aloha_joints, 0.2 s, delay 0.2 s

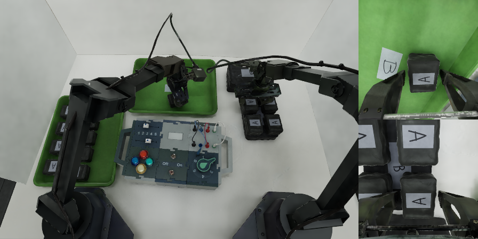R joints 5 26 16 -3 48 6, 404 -255 60, -1 0 -100, -2 100 0, 66. L joints -31 47 -18 1 61 39, 449 31 31, 0 0 -100, -94 -33 0, 66. Camera -3 0 746, 44 3 -90, 1 -100 -2
[-0.533, 0.820, -0.317, 0.013, 1.059, 0.685, 0.99, 0.093, 0.449, 0.285, -0.044, 0.829, 0.111, 0.99]

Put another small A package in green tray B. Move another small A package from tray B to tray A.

[-0.531, 0.820, -0.317, 0.013, 1.057, 0.682, 0.52, 0.093, 0.449, 0.285, -0.044, 0.829, 0.111, 0.53]
